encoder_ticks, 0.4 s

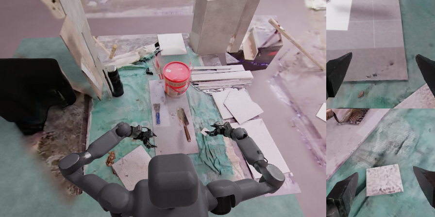R joints -32 22 -19 74 48 -13 -36, 562 -377 68, 53 47 -70, 67 -74 1, 74. L joints -6 -38 55 -96 -41 17 48, 439 50 153, 0 -70 -71, -100 0 0, 83. Camera -102 40 1422, 55 -4 -84, -6 -100 1
1684,2296,1836,2894,2599,1905,1638,74,1978,1620,2673,951,1581,2241,2596,83

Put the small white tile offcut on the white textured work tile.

1674,2339,1818,2838,2578,1944,1639,88,1978,1620,2673,951,1581,2242,2596,84
